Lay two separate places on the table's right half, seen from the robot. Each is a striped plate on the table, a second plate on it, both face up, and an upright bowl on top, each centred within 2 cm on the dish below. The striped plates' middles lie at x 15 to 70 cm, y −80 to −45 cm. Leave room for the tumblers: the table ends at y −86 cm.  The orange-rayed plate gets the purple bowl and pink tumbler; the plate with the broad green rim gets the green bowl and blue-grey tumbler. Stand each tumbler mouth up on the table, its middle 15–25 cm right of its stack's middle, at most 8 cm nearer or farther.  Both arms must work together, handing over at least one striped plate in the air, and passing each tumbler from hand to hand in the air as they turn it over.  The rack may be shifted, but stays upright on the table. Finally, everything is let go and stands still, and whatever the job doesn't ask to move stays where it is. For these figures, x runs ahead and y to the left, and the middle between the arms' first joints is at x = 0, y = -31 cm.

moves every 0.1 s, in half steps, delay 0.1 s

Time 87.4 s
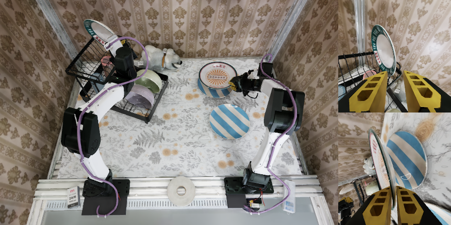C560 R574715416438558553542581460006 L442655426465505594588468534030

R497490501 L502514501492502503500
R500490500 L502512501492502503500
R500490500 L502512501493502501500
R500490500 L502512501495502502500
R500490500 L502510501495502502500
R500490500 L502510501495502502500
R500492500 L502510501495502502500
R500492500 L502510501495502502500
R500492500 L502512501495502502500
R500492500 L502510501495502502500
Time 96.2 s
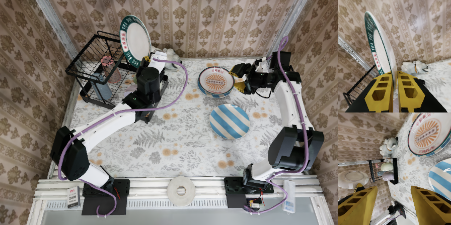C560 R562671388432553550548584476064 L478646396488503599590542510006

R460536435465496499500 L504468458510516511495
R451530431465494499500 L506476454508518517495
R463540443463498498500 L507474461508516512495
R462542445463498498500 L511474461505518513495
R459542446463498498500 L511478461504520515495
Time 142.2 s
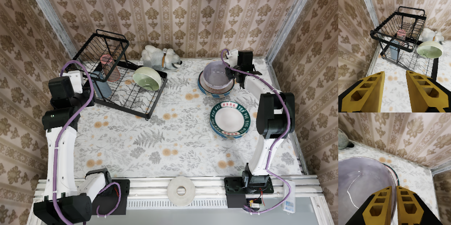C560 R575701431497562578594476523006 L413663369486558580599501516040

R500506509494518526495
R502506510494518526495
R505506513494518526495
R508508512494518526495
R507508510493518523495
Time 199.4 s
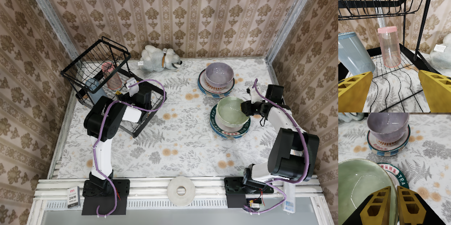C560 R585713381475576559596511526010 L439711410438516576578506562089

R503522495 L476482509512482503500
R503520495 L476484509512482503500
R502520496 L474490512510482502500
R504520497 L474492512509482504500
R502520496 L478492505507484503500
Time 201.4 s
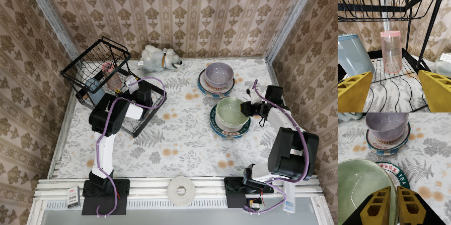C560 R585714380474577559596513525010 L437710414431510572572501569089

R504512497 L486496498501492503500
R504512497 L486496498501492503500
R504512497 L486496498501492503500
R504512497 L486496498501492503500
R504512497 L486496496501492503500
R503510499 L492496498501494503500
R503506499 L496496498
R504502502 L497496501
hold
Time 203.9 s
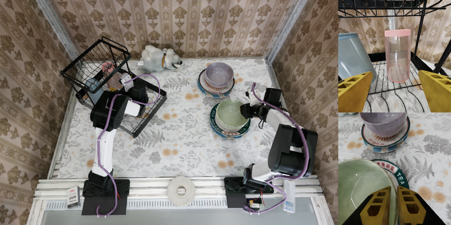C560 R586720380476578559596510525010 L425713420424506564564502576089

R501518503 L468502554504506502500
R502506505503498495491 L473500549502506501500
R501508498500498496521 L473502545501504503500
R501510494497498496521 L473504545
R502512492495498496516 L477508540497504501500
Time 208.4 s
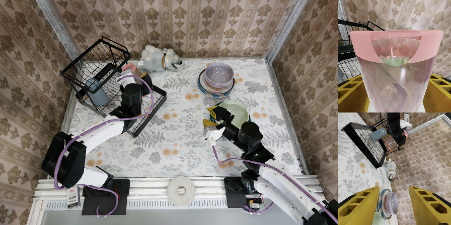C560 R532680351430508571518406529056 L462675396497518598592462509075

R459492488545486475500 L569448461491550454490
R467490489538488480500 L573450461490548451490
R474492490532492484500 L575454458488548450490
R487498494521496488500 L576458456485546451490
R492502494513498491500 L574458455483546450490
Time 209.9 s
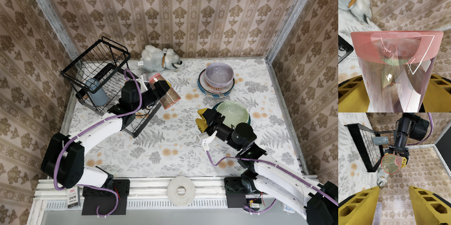C560 R524678349423501564504400505056 L496679382574528561540408494075

R501514498 L574446455489546448490
R500514500 L568446454491544454490
R500514500 L556446455494538460490
R500514500 L549444457499534464490
R501512498 L544444457502532468490
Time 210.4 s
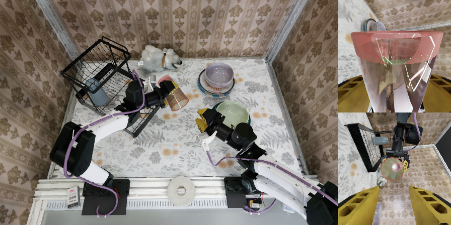C560 R524678349423501564503400505056 L504679379588518545519402501075

R501512498 L540448461503528470490
R501512498 L535454463504526473490
R500514500 L529454465504524478490
R500516500 L528456464504524478490
R500514500 L528458464503524479490
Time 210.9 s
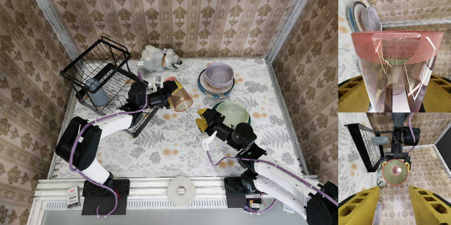C560 R524678349423501564503400505056 L509678377592510537509401504075

R501514498 L527458466505522480490
R500512500 L521458468508518484490
R500514500 L516456470509516486490
R500514500 L513456473510514487490
R501512498 L513460473510514489490
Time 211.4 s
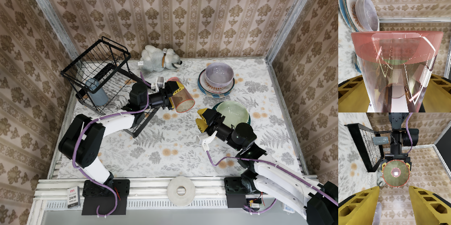C560 R524678349423501564503400505056 L511678376594507534505400506075

R501512498 L513462473510512489490
R501512498 L512464475509512491490
R500514500 L512464475509512491490
R500514500 L512466475509512491490
R500514500 L512466475509512491490
R501512498 L510466474509512491490
R501512498 L510466474510512493490
R501512498 L510468474510512493490
R500514500 L510468474510512493490
R500514500 L510468474508512493490
R500514500 L512468475508512493490
R501512498 L510468474510512493490
R501512498 L512468475510512493490
R500500500500500500500 L500500500500500500490
R500500500
hold
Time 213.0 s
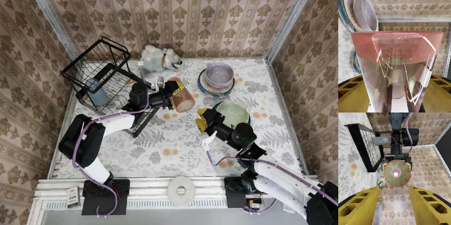C560 R523678349423501564503400505056 L511678376594506533504400506075

L504490491
L505486489
L502486490
L502486492
R501500503 L501486494
R503500504 L502486492
R503500504 L502486492
L502486492
L501486494
L501486494
L501486494
L501486494
L501486494
L501486494
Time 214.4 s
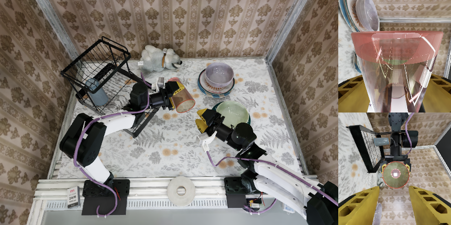C560 R523679348422502563503400506056 L511679377594507534505400507075

R502496501 L501486494
R502494501 L500486496
R502494501 L500486496
R500494500 L500488496
R500494500 L500488496
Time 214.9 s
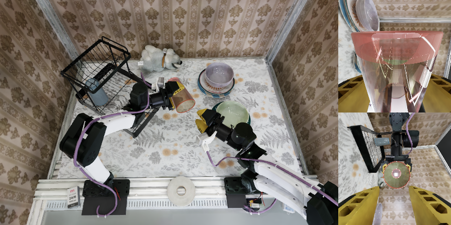C560 R523679348422502563502400507056 L511679377594507534505400507075

R500494500 L500488496
R502494501 L500488496
R502494501 L500488496
R502494501 L500488496
R502494501 L500488496
R502494501 L499490497
R502494501 L499494497
R502496501
R502496501
hold
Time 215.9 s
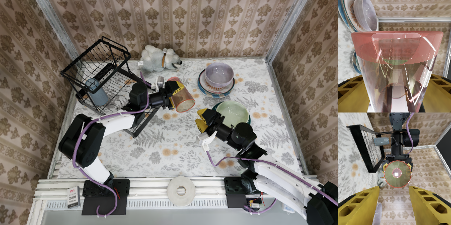C560 R523678348423502563503400506056 L511678377594506534504400506075

hold
R488508512500496500500
R476516522498492499500
R457526535496486498500
R447532544496484500500
R459508527503484504500
R459488521507486508500
R458468518512488512500
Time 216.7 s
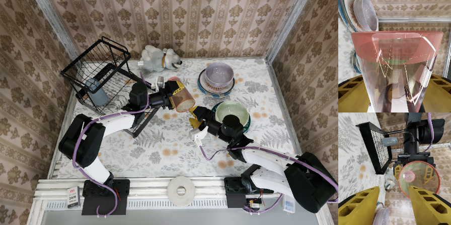C560 R517688356421512560497401515056 L511678376594506534504400506075

R462480515509490509500
R465492513504492506492
R466494506504492506492
R464494507503492504495
R470498508503494504500
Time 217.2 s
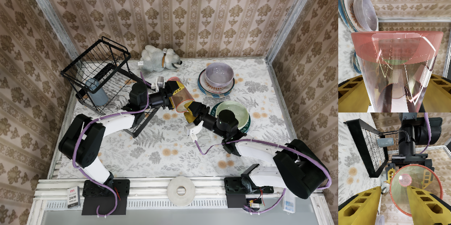C560 R511685361419508559499401511049 L511678376594506533504400506075

R475498506
R477500507
R479500508
R480500510
R482500509
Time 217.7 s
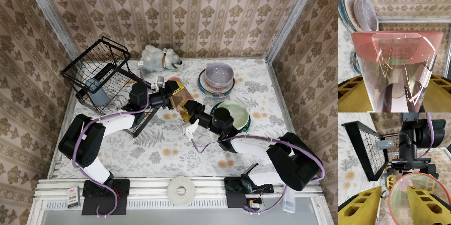C560 R507685362418507556499401511048 L511678377594506534504400506075

R488498508
R493498506 L503500495
R495498506503502504460 L503500495
R496498505501502503460 L503500495
R496502505501502503473
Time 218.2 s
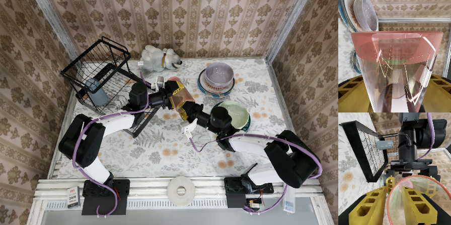C560 R505685363418507556499401511020 L510677377594506534504400506075

R496502503501500503488 L504506495
R495506502500500500489 L506510496
R495506502500500500489 L504510495
R496504503499500502490 L504510495
R496504503 L504510495
R495506502 L504510495
R495506502 L504510495
R496506503 L504510495
R495506502 L504508495
R495506502 L504508495
R495506502 L504508495
R496504503 L504508495
R495504502 L504508495
R497504501 L504508495
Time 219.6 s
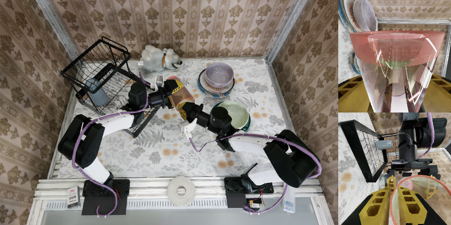C560 R505685363418506557500401510012 L510676377594505535503400507075

R497504501 L504508495
R497506501 L504508495
R497504501 L504508495
R497504501 L504508495
R497504501 L504508497
R497504501 L504508497
R497504501 L504508495
R497504501 L504508495501502503523
R497504501 L504508495501502503523
R497504501 L503508499497502501517
R495500496 L491506515487494499500
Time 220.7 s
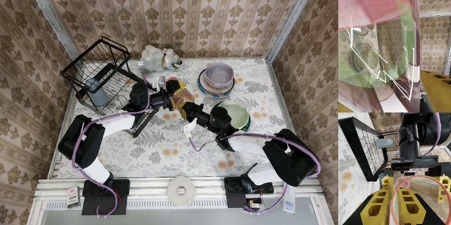C560 R506686364419507559500401512010 L513676374595505529506400498096

R494494493 L487506523482490496500
R494496493 L486506525480488495500
R494494493504496500492 L463504518480488495500
R494494493504496500492 L442504511478488494500
R494494493504496500492 L415502502478486494500
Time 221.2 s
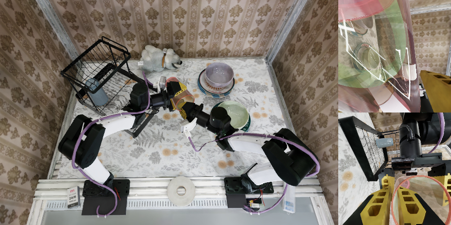C560 R506686364419507559500401513010 L512678372596506527507400497096

R496492494504496500492 L396494500480484495500
R496492494504496500492 L395484506483480494500
R507490503500502504492 L401492513484472506500
R519486511497506507492 L406510518483464518500
R539480525487516514492 L414524528482454529500
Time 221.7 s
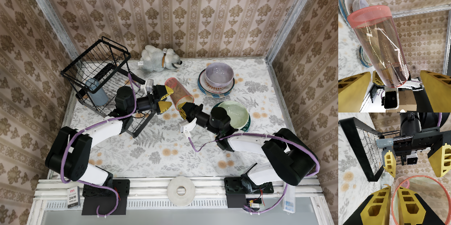C560 R505686364419507558501401513009 L498674368595505529508401493096

R556474537481524518492 L419538537480446537500
R573468547476532522492 L423552548479440541500
R581460553475538526492 L419554555478434543500
R583458554472540527492 L418542559483432541500
R584460557469540528492 L413528559490430541500
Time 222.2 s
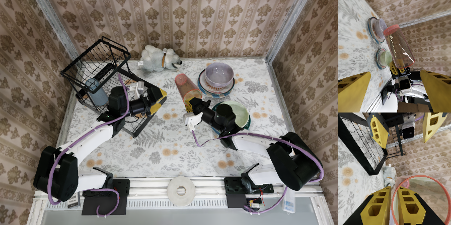C560 R515684371428509568513404526009 L489678368586525545531405494096

R586462558469540528492 L412520556494432541500
R587466556468540527492 L411518553495430540500
R586468553468540527492 L407516554497428540500
R585468549468540527492 L404514550497428539500
R585468549468542525492 L399508550502426538500
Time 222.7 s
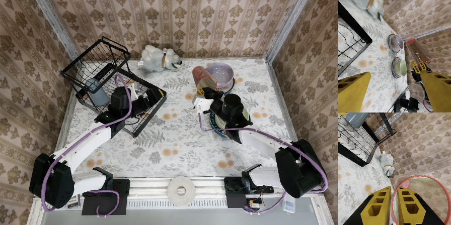C560 R529679382444514582535415539009 L482683372564543563556417499096

R588470548468542525492 L396504549505426537500
R589470546468542525492 L395500546506426538496
R592472545468542527492 L393496545507424536500
R590480544466540526492 L391496544509424537500
R587488545464540525492 L389502545509424537500
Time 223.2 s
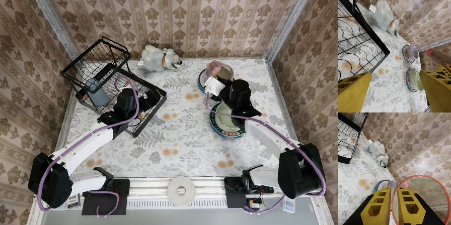C560 R545672394465524590560432541009 L473685376533552579577437510093

R584506546462540524492 L386514546509424537500
R585522544460540523492 L383518543509424537500
R586536542459540523492 L381518542513424539500
R587536541460540523492 L379516543515424538500
R587538541460540523492 L378518545520426538500
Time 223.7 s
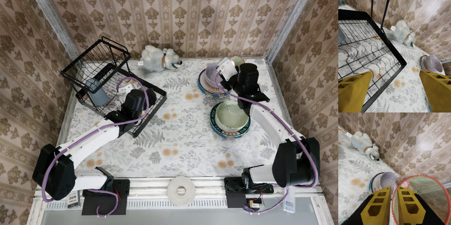C560 R558672404480537591577449538009 L464691381502554584587457525093

R585540540462540524492 L378514545523426535500
R586544538463540523492 L376514544527428537500
R587548536463540523492 L374520538527428537500
R564538519473530516492 L389510525526438525500
R562538518473530516492 L390510519526438525500
